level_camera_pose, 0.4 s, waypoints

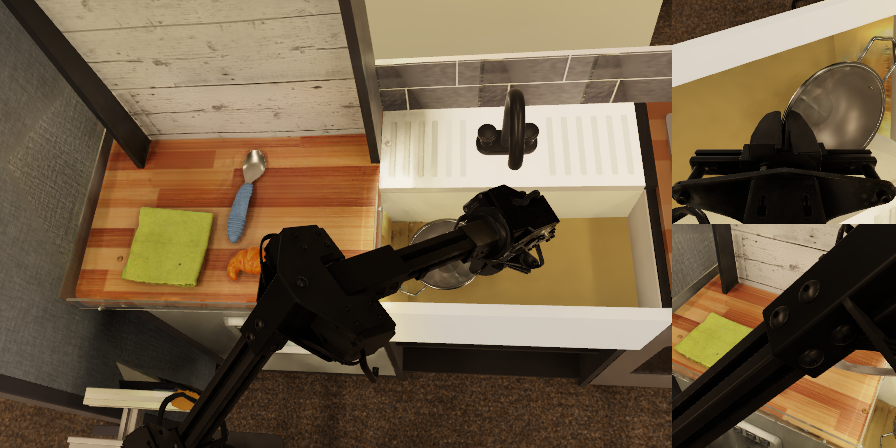R 55 723 269, -27 96 10, -90 -29 31, 6. Camera 700, -15 90 41, 99 17 0
R514681317473596510410471531006

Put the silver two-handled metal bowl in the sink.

R514689317473596511410471533000
